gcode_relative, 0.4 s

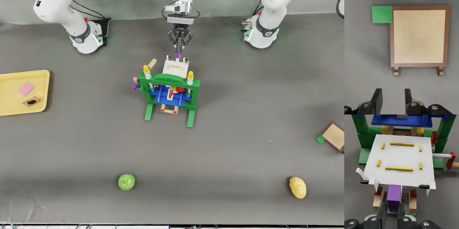R 162 39 146, 70 -11 -71, -14 -99 2, 15. L 683 843 103, 3 3 -100, -69 72 1, 29. Camera 827 39 1061, -32 -4 -95, 0 100 -4

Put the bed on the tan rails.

T1 G91 G1 X1.4 Y1.4 Z-7.0 A0.1 B-0.5 C0.4 S0.5
T2 G91 G1 X0.0 Y0.0 Z0.0 A0.0 B0.0 C0.0 S29.8
